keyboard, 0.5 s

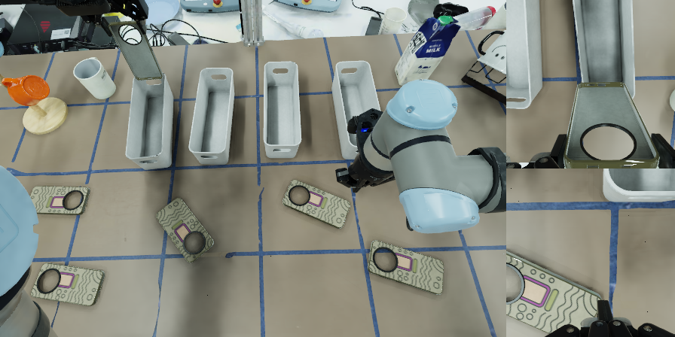R 210 614 228, 0 100 1, 100 0 2, 0. L -316 438 561, 2 99 13, -100 2 -2, 78. Camera 693, -4 91 42, 100 5 0

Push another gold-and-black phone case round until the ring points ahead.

L> x40
